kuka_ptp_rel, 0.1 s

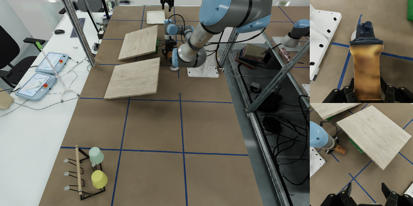R joints 53 -103 142 -87 127 9, 320 -423 294, 5 17 -98, 69 -72 -9, 83. L joints -15 -161 -60 -74 -102 -180, 275 -95 15, -10 32 -94, 97 24 -3, 70. Camera 374 1121 1000, 3 -57 -82, -100 -3 -1

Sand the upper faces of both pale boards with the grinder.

L: PTP_REL {A1 0.00, A2 -0.02, A3 -0.19, A4 0.16, A5 -0.09, A6 0.01}
L: GRIP(30.3)
